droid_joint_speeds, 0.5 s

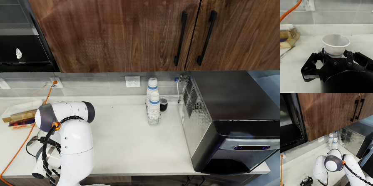R joints 4 46 40 -137 -139 93 -26, 495 303 66, 95 -7 -30, -7 -100 0, 74. Camera -125 -215 1043, 72 -2 -69, -3 -100 -1

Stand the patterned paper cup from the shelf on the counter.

[0.02, -0.01, -0.01, 0.01, 0.02, 0.01, 0.02, 0.17]
